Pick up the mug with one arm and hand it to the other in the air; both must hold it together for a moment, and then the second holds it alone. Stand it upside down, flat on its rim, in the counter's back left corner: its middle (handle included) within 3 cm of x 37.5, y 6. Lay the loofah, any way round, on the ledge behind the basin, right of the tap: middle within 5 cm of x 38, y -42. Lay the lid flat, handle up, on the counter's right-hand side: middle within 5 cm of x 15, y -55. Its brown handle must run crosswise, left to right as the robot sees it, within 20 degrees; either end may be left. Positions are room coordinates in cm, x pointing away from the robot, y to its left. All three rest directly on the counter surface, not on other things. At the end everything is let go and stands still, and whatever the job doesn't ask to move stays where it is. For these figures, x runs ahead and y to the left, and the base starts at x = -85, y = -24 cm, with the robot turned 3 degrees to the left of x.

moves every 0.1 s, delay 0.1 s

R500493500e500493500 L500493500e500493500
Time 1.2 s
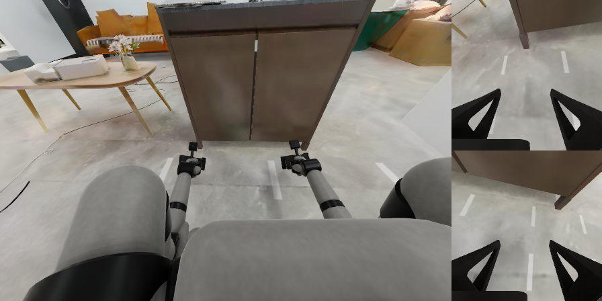C546 R584657383510567573599483502089e574601266 L447655385490566575598519497089e456601267

R499486499e501486499 L501488499e500486500
R499480499e501480499 L500482499e500480500
R500478500e500478500 L500479499e500478499
R499477500e500478500 L500479499e500478499
R499477500e501478499 L500479499e500478500
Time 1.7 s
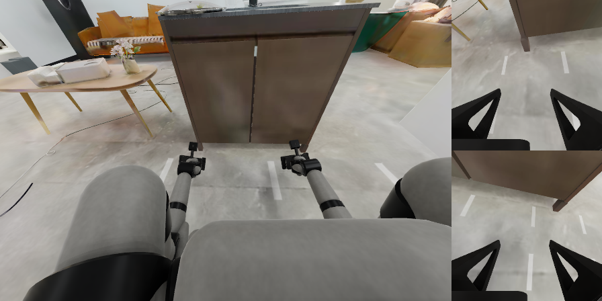C546 R584657383510567573599483502089e574602266 L447655385490566575598519497089e456602267

R500478500e501478499 L500479499e500478500
R500478500e501478499 L500479499e501478500
R499477500e500478499 L500479499e501478500
R500478499e500478499 L501479500e500478500
R500477500e501478499 L501479499e500478500
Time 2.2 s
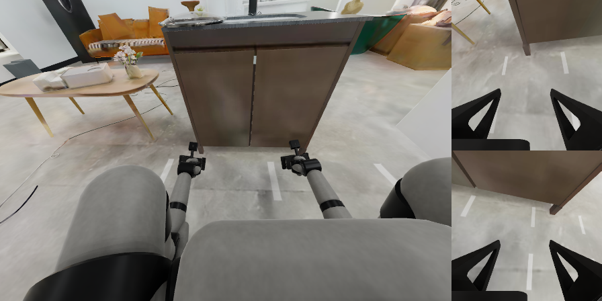C546 R584657383510567573599483502089e574602266 L447655385490566575598519497089e456602267

R499477500e501478500 L500478499e500478500
R499478499e501478499 L500479499e500478500
R500478500e500478499 L500479499e500478500
R500478500e500478500 L500479499e500478500
R499477500e501478499 L500480499e500478500
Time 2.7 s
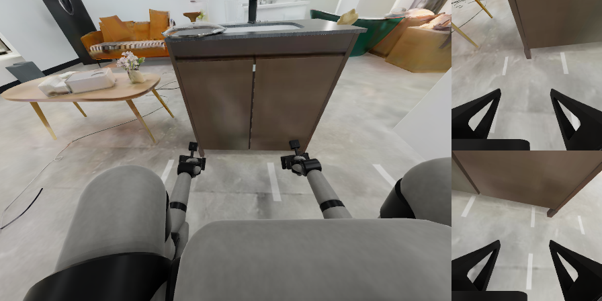C546 R584657383510567573598483502089e574602266 L447655385490566575598519497089e456602267

R499477499e501477499 L500480499e500478500
R500477500e501477499 L500479499e501478500
R499478500e500477500 L500478499e501478500
R499477500e500478500 L500479499e500478500
R500478499e500478499 L501480499e500478500
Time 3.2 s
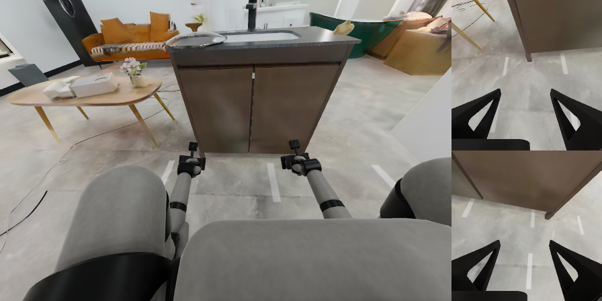C546 R584657383510567573598483502089e574602266 L447655385490566575598519497089e456602267

R500478500e501478499 L501479499e500478500
R499478500e501478500 L500478499e500478500
R500478499e501478499 L500479499e500478500
R500478499e500478499 L500480499e500478500
R500477500e500478500 L500480499e500478500
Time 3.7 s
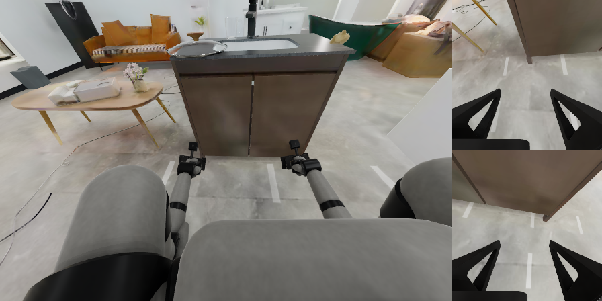C546 R584657383510567573598483502089e574602266 L447655385490566575598519497089e456602267

R499477500e500478500 L500479499e500478500
R499477500e501477500 L500479499e500478499
R499478499e501478499 L500479499e500478500
R500478500e500478499 L500479499e500478500
R500478500e500478500 L500479499e500478499
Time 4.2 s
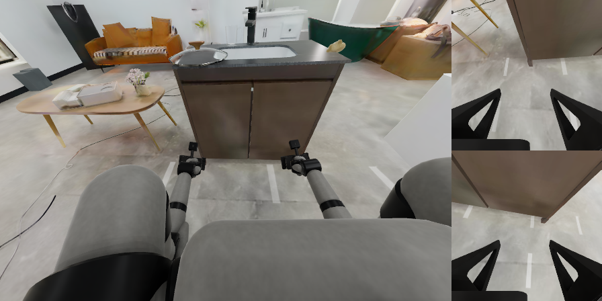C546 R584657383510567573598483502089e574602266 L447655385490566575598519497089e456602267

R499477499e501478499 L500479499e500478500
R499478499e501478499 L500479499e500478500
R500478500e500477500 L500479499e500478500
R499478500e500477500 L500479499e501478500
R499477500e500478499 L500478499e500478500
